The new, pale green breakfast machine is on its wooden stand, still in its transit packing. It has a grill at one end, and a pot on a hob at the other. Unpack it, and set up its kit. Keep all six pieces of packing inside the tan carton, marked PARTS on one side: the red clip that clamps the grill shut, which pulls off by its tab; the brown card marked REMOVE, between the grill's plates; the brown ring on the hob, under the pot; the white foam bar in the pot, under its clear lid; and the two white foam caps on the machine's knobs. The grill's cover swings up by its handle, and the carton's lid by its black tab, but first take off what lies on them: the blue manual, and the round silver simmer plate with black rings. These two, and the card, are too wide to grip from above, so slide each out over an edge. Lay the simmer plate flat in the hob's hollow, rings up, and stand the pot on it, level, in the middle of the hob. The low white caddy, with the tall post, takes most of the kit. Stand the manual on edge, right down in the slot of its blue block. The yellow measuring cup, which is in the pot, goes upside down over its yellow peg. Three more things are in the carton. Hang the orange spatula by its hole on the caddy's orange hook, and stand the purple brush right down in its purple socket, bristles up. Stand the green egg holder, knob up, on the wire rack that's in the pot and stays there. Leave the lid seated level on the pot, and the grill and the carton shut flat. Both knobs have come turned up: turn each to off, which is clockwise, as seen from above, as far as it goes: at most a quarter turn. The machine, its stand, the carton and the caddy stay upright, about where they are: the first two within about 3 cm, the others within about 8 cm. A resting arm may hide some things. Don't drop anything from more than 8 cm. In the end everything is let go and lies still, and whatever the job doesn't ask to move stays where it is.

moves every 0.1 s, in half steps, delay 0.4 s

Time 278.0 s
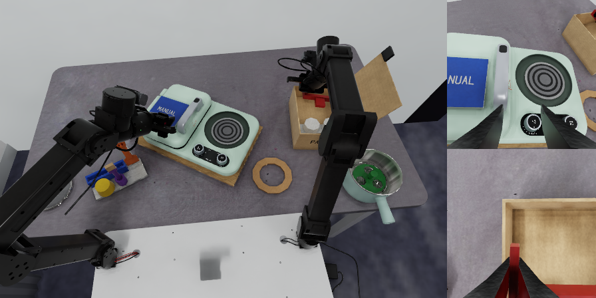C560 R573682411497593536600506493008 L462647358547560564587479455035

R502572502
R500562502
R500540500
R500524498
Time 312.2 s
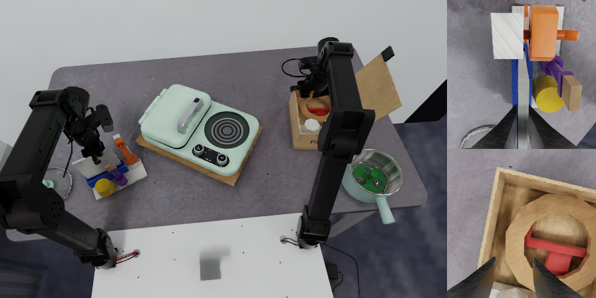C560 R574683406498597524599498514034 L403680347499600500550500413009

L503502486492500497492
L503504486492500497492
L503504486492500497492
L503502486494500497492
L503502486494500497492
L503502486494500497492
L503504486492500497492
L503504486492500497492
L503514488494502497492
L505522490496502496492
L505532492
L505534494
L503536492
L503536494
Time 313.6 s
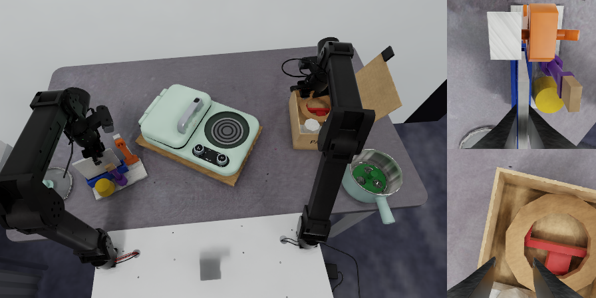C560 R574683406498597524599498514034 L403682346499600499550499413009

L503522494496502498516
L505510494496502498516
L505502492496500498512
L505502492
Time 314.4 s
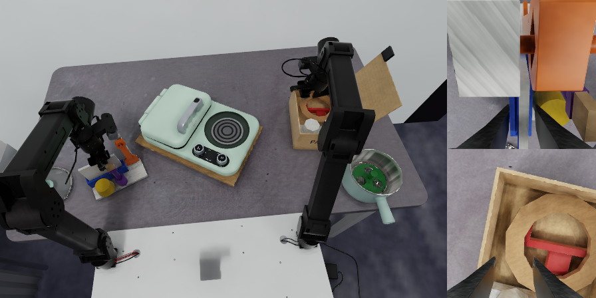C560 R574683406498597524599498514034 L403689346500600499549499413024

L506506484490502497500
L505504490494500497500
L505502490494500497500
L505502490494500497500
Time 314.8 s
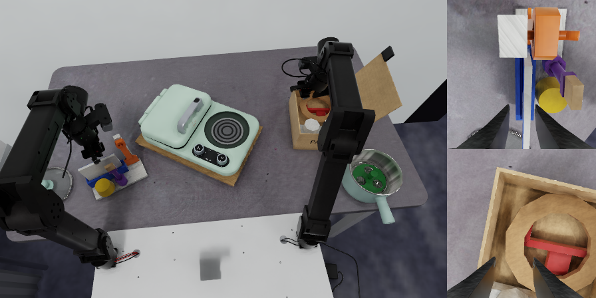C560 R574683406498597524599498514034 L403680347500600501549501413024

L505502490494500497500
L505504490
L505502492
L503502494
L503502494
L505502494
L505502494
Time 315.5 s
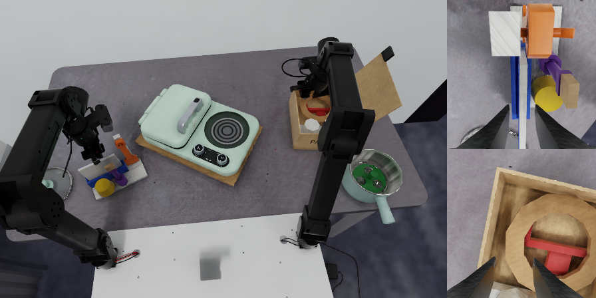C560 R574683406498597524599498514034 L403680346500600499549499413024

L505502494
L503502494
L505502494
L503502494
L502502496
L502502496
L505460507509494489500
L508418517522486480500
L518412522530484479500
L528430519530484481500
L538462524531482487500
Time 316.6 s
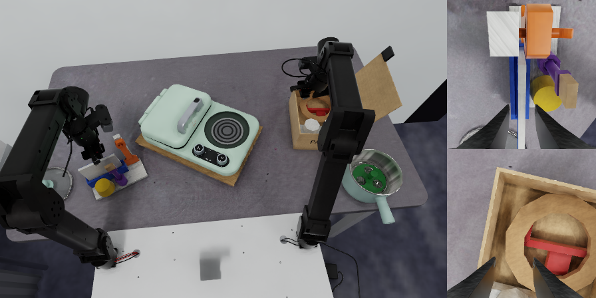C560 R574683406498597524599498514034 L404678347502600500550499413024

L543478532535482491500
L549490537537482491505
L551496537539482492505
L551496535537482488505
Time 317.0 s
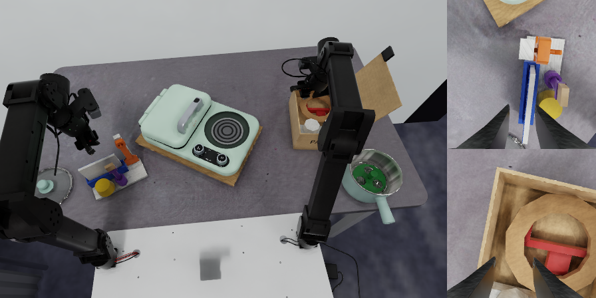C560 R574683406498597524599498514034 L408663351511597522559511420024

L551494533538482484500
L555496533536482479500
L557498534536482477500
L561500536535482473505
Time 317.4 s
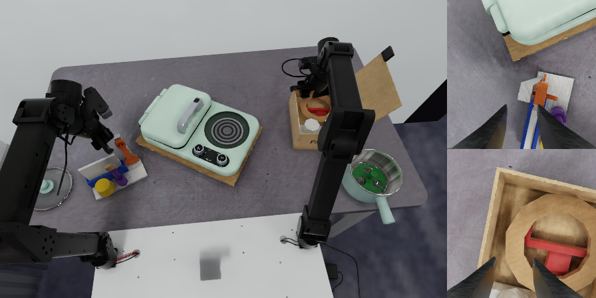C560 R574683406498597524599498514034 L418663355513589544567525430029

L563500538533482471505
L565502536531484469505
L567504535529486467500
L542496526520490476500
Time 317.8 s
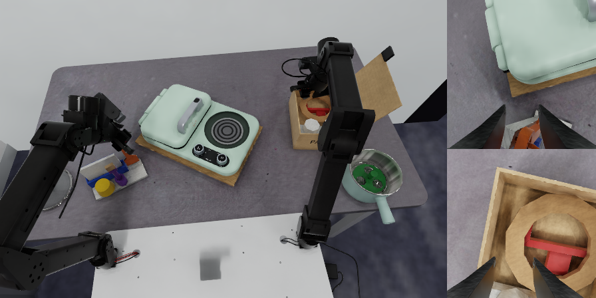C560 R574683406498597524599498514034 L432665360521574564578527443034

L542496522519490474500
L552504519519490470500
L541504514514492477500
L535496511514492475500
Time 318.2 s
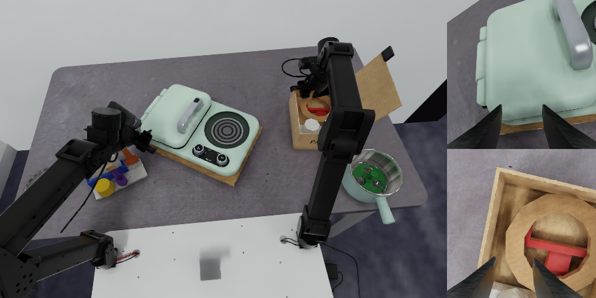C560 R574683406498597524599498514034 L442667364528561574584521450037

L536496505514494475500
L538500502512496475500
L522494504510496483500
L516492502507496485506
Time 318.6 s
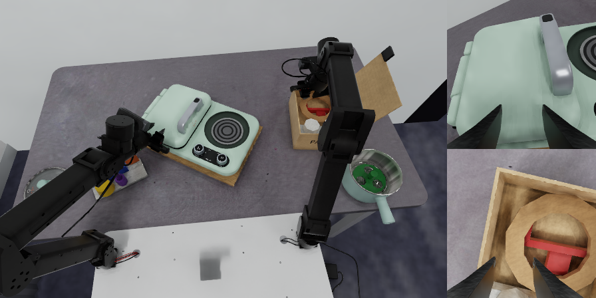C560 R574683406498597524599498514034 L450669365534551579588512455037

L514494499507496485506
L514496497506496484500
L512494499505496486500
L512496499505496488500
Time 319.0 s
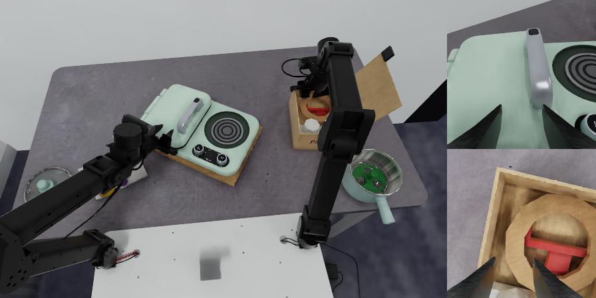C560 R574683406498597524599498514034 L457671364540543581589502455041

L510498499505496490500
L510496499505496488500
L506494501507496491500
L502494502505496494500
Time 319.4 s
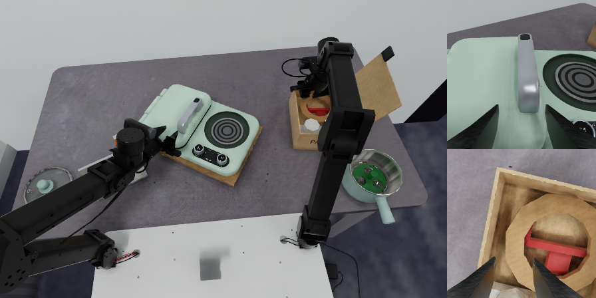C560 R574683406498597524599498514034 L460671363543539581589496455043

L498494504
L496494504
L496494504
L496494504
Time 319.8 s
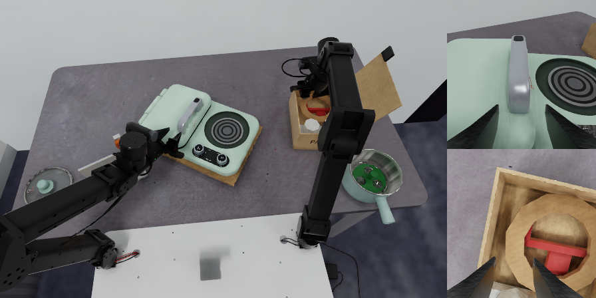C560 R574683406498597524599498514034 L462671362544536582589492455043

L496496504
L496496504
L498496504
L498496504
L498496504
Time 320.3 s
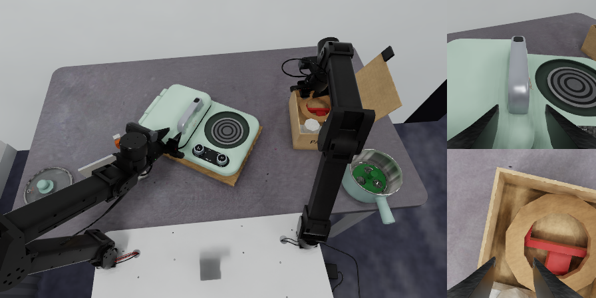C560 R574683406498597524599498514034 L461671362544536582589492456043

L498496504
L498496504
L498494504
L498496502
L498496502
L498496502
hold
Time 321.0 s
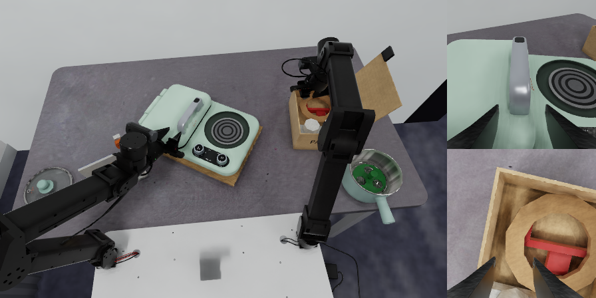C560 R574683406498597524599498514034 L461671363544535583590492456043

L498496502
L511506527
L525516553
L523516548
L517508536
L515502532
L510502519504502500469
L503500506502502500469
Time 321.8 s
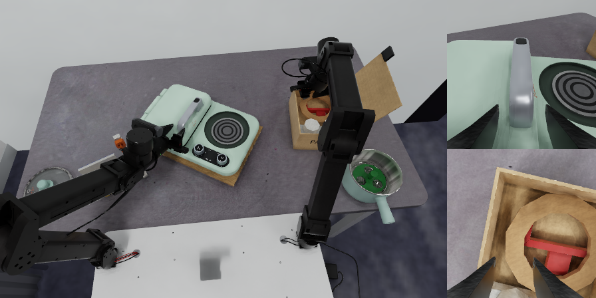C560 R574683406498597524599498514034 L464675369543536583590492457043

L502498502502502500482
L500498502502500500488
L500498502502500500488
L500498502502500500488
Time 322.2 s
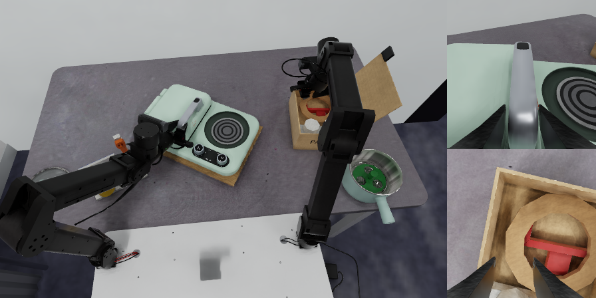C560 R574683406498597524599498514034 L466675373543535583590492457025

L491476505495502487490
L483456508489502473490
L477442512484500462490
L473440513482500460490
L470442515482500460490
L468446517482500460490
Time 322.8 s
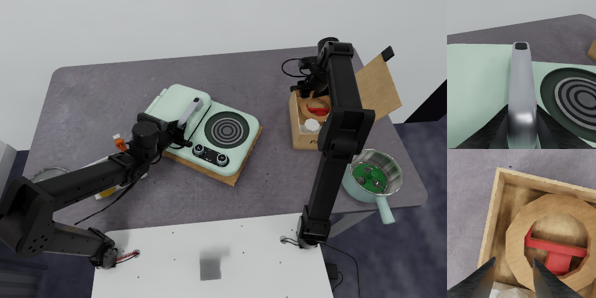C560 R574683406498597524599498514034 L465672374546535581589485456025

L464450519482500460490
L462452520482498460490
L460456520482498460490
L456458524482498462490
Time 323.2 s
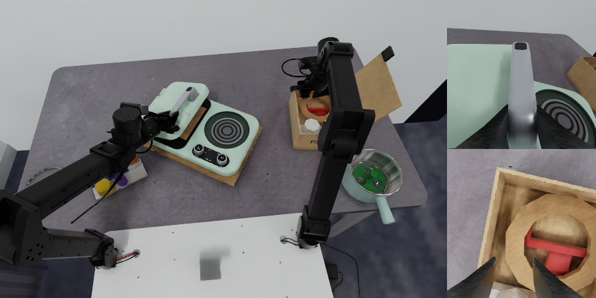C560 R574683406498597524599498514034 L460662376555532577582459459025

L451462525482498460490
L449466525482498462490
L447472527482498462490
L445476529480498462490
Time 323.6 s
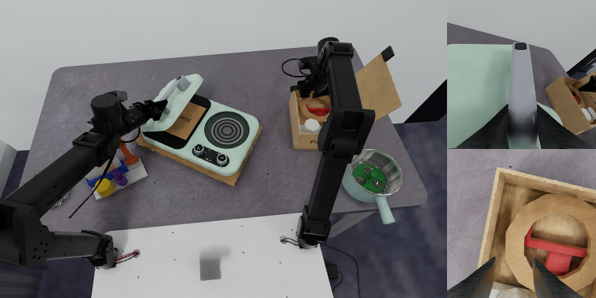C560 R574683406498597524599498514034 L452653380562526574568436465025

L443480529480498462490
L445484529481498464490
L443490529481496464490
L443492531480496462490
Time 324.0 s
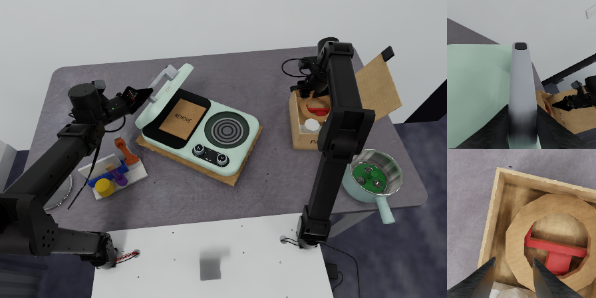C560 R574683406498597524599498514034 L442647385568519571550417474025

L441498531480496462490
L441502531480498462490
L441506531480498462490
L441510531480498462490
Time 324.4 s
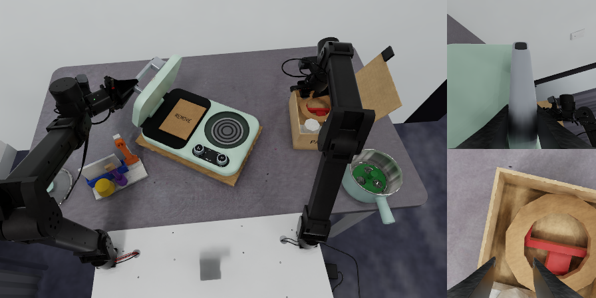C560 R574683406498597524599498514034 L432645390572510569529405485025

L443514531480496462490
L445518529479496464490
L449520527481498466490
L453522526481498466490
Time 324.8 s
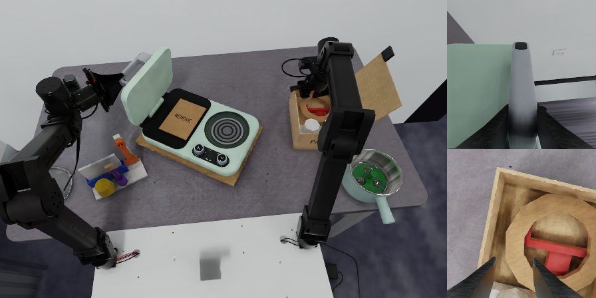C560 R574683406498597524599498514034 L421645395573501568505400496025

L470514517488498479520
L487508509493496491520
L498502502496498498514
hold
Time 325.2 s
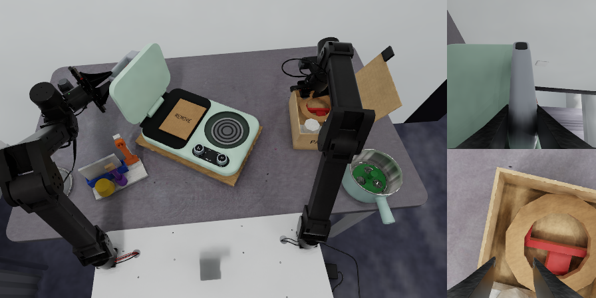C560 R574683406498597524599498514034 L412648399573493568483402507025

L489506489
L480508482
L476506478
L484506480
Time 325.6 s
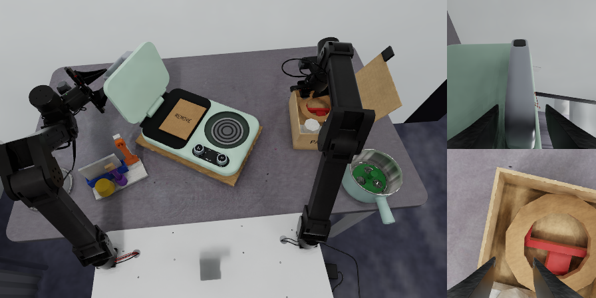C560 R574683406498597524599498514034 L410649400571492570480403509043

L487506485
L491506487
L491504487
L491504487
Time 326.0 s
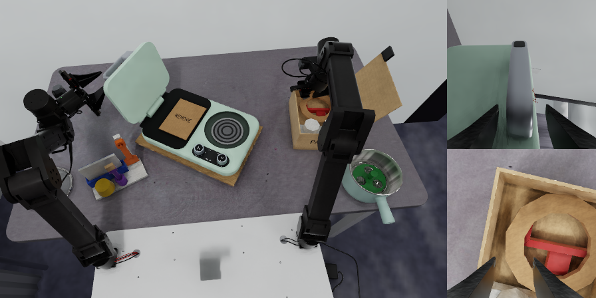C560 R574683406498597524599498514034 L406649397570492571479403509043

L489504487
L493504491
L496504496
L500504496
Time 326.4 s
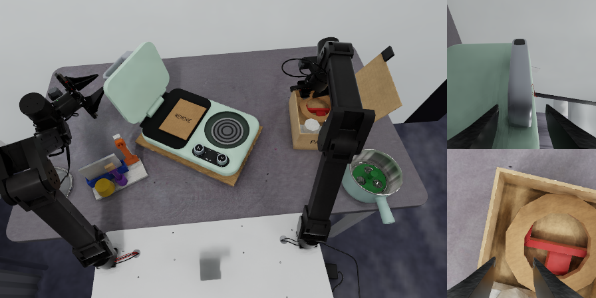C560 R574683406498597524599498514034 L404650395570492571479403509043

L500506498
L500504498
L500504498
L500504500
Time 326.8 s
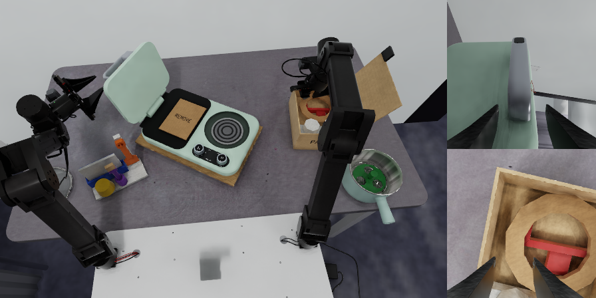C560 R574683406498597524599498514034 L403650394571492570479403509043

L500504500
L500506500
L500506500
L500504498
L500504498
L500504500
L500504500
L484508474499502506500
L467510449501502514500
L471510451503502514500
L493508463504500522500
L513510467505502533500
L521508468506500541500
L523514470508500543500
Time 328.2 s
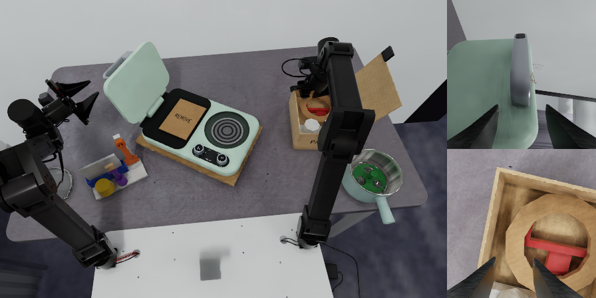C560 R574683406498597524599498514034 L398650387571495570485401508043

L525514472508500543500
L527512474508500545500
L529510473508502545500
L529510473508502545500
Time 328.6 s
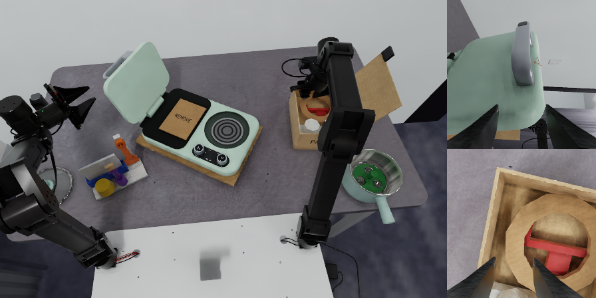C560 R574683406498597524599498514034 L402649381571507570507400504043

L533512473506502543500
L535512473506504543500
L539512474504506545500
L543514474504506545500
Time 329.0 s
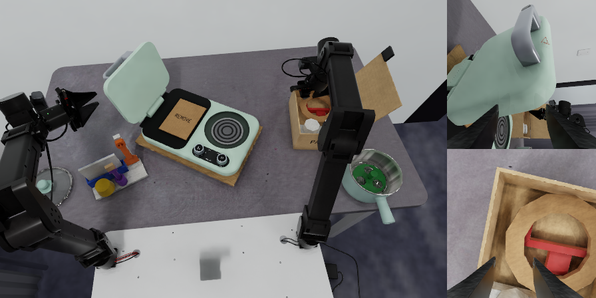C560 R574683406498597524599498514034 L407649376566523571534406499043

L549518473500508544500
L551524473498508542500
L553530469496512542506
L553530469494514542506
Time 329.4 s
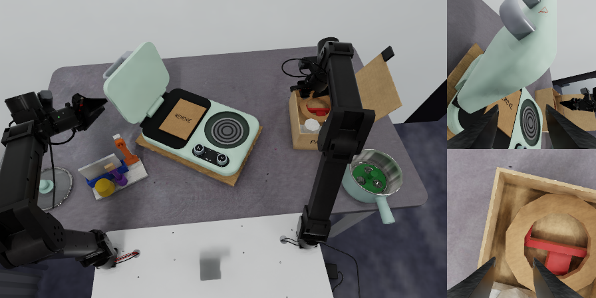C560 R574683406498597524599498514034 L416650371560540570560421494043

L549532471492516541505
L545528474494516540500
L541526488494518540500
L540524500494518540500
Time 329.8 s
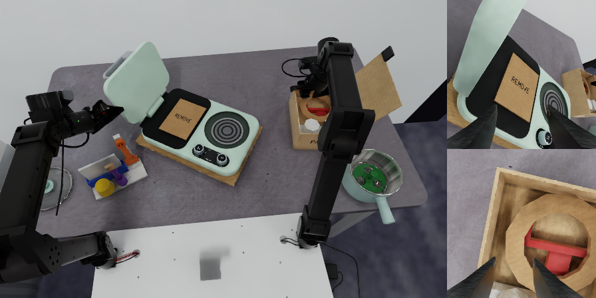C560 R574683406498597524599498514034 L426654366554554565576436490049

L542526522494520540500
L545526536494520540500
L542528546497518534506
L539528550497514530506
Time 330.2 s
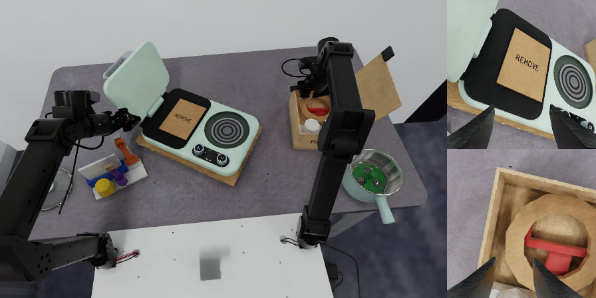C560 R574683406498597524599498514034 L437659365545569556589459480051

L537524552498512526500
L540528548498514524500
L542534544498514522500
L541536538498512522500
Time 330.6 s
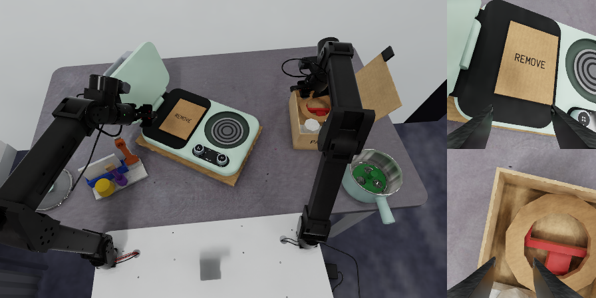C560 R574683406498597524599498514034 L445663373536578551593475472056

L528524525498508516500
L523520516499508512500
L521520516499508512500
L523524514497508512500
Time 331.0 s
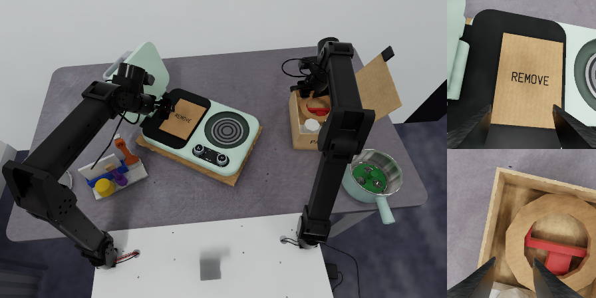C560 R574683406498597524599498514034 L454669383529583547593489464056

L519522510497506510500
L515518507497504508500
L512514505497504508500
L510514503497504506500
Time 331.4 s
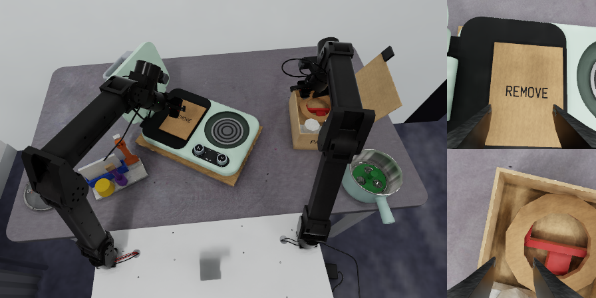C560 R574683406498597524599498514034 L458672387526585546592494460056

L510514503497504506500
L512514505497504506500
L512512503497504506500
L506510499497502506500
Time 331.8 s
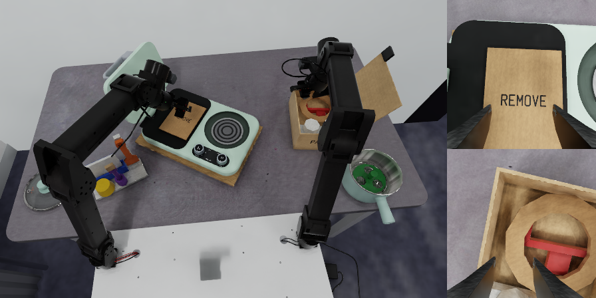C560 R574683406498597524599498514034 L461674389524586546591497459056

L500508498
L498506498
L498506496
L498506496
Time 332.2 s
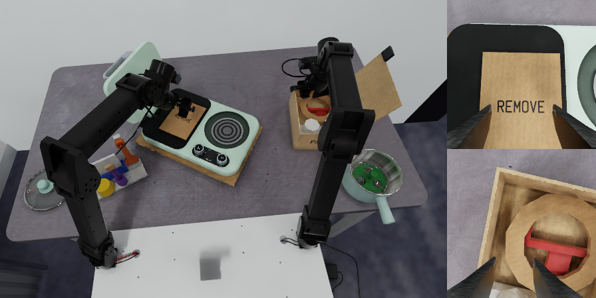C560 R574683406498597524599498514034 L463675390523586546590499457056

L498506496
L498506496
L498506496
L498506496
L500506498
L500504498
hold
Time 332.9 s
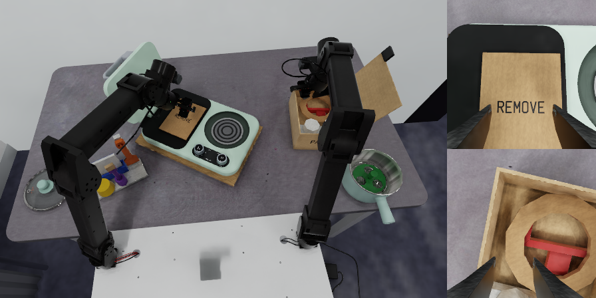C560 R574683406498597524599498514034 L463676390522586545590499457056

hold
hold
L514510525502502498500
L525518551
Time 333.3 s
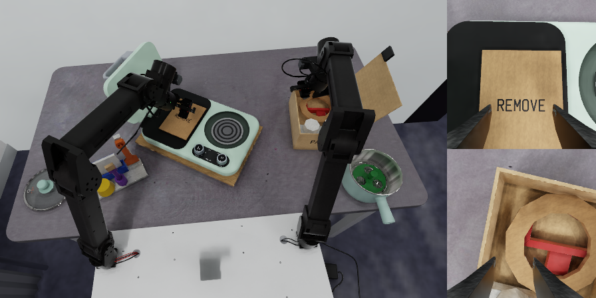C560 R574683406498597524599498514034 L463676390522587545590499457056

L527520555
L525520555502500498500
L528520561504500498500
L525520553
L518532540498500500500
L517540534494500501500
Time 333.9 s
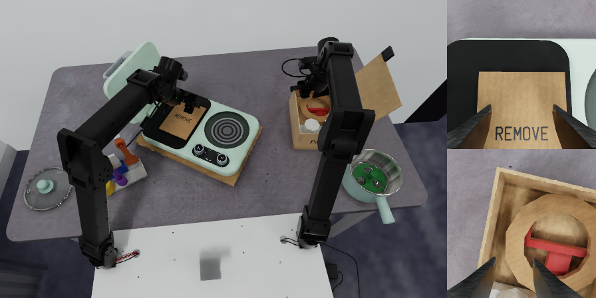C560 R574683406498597524599498514034 L467679399522586546590500457056

L512550523492500503500
L505556509487500505500
L493534489487500505500
L487514473489500505500
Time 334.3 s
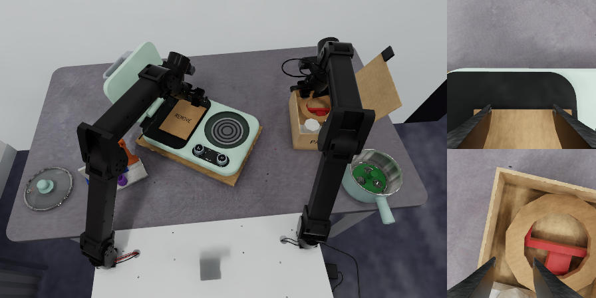C560 R574683406498597524599498514034 L472685409523585547590500457056

L480508460487500507500
L478510458485498507500
L480510458485498507500
L480510458485500507500
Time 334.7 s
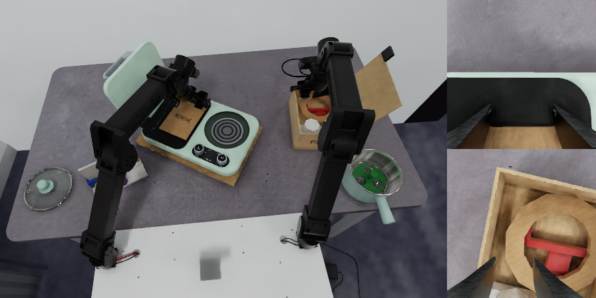C560 R574683406498597524599498514034 L471691407520589540590500456056

L478510456485500507500
L478512454483500506500
L478512454483498506500
L478512456483498506500
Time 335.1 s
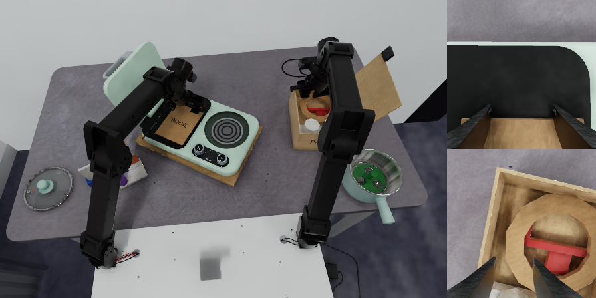C560 R574683406498597524599498514034 L468691402517592535590500456056

L476512454483498506500
L476514454483498508500
L483512468487498505500
L490512481492498503500
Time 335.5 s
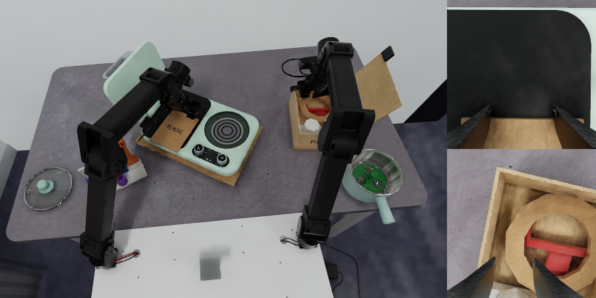C560 R574683406498597524599498514034 L465691394514595528590500456056

L492474483497504506500
L490438483501508508500
L486446475513518511500
L481472464523526514500
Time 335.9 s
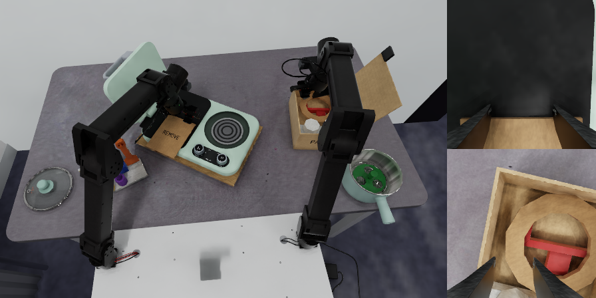C560 R574683406498597524599498514034 L463691390512596525590500456056

L481494464527530517500
L485494470529532515500
L485490472531532515495
L485490472531532515495
